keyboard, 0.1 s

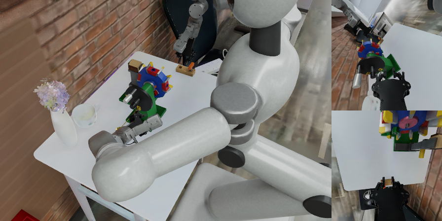R 77 830 1079, -21 97 -9, -90 -16 42, 24. L -85 854 740, 39 41 82, 48 67 -56, 23. Camera 983, 0 73 68, 100 0 0

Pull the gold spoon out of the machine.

R> a5 r7 s9 k2 q1 j2 L> a6 r2 s3 k3 q1 l2 x1
